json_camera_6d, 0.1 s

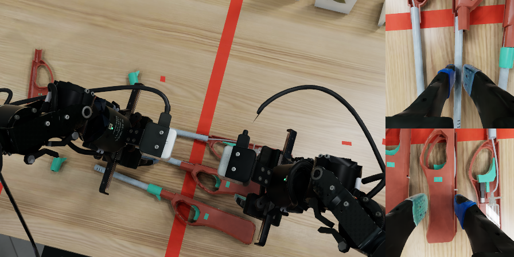R 75 87 888, -48 10 87, 30 -92 27, 29. L -59 41 916, 52 33 79, -29 94 -20, 8. Camera 902, 0 -29 -96
{"right": {"position": [0.075, 0.087, 0.888], "rotation": [-0.826, -0.386, -0.410, 0.297, -0.917, 0.266], "gripper": 0.029}, "left": {"position": [-0.059, 0.041, 0.916], "rotation": [0.802, 0.122, -0.584, -0.289, 0.936, -0.201], "gripper": 0.008}}

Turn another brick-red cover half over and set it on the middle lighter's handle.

{"right": {"position": [0.077, 0.086, 0.891], "rotation": [-0.827, -0.387, -0.408, 0.298, -0.917, 0.265], "gripper": 0.017}, "left": {"position": [-0.059, 0.041, 0.916], "rotation": [0.803, 0.120, -0.584, -0.287, 0.936, -0.202], "gripper": 0.000}}
